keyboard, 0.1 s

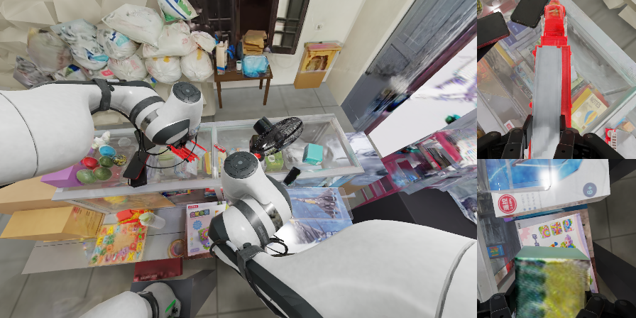R -2 634 145, -1 100 -2, -8 -3 -100, 72. L -235 596 426, -31 93 22, 58 0 81, 35. Camera 767, 0 87 50, 100 0 0

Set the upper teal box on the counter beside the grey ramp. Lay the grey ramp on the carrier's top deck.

R> x40 L> x35
